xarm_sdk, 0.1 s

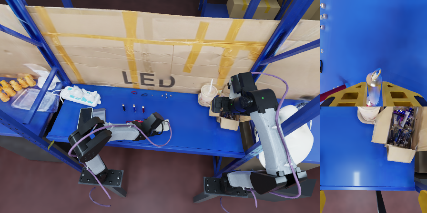R 273 -253 313, 44 1 -90, 0 -100 -1, 93. L 300 68 57, 64 -19 -75, -77 -23 -60, 12. Camera -158 23 967, 53 2 -85, 7 -100 2
right.set_servo_cartesian([273.5, -253.2, 313.1, -179.3, -26.3, -0.5])
right.set_gripper_position(849)
left.set_servo_cartesian([300.2, 67.6, 56.9, -141.4, -16.7, -86.5])
left.set_gripper_position(105)

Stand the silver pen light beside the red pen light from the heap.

right.set_servo_cartesian([273.3, -253.2, 313.3, -179.3, -26.3, -0.5])
right.set_gripper_position(850)
left.set_servo_cartesian([344.1, 63.6, 101.4, -135.8, -34.8, -73.1])
left.set_gripper_position(0)
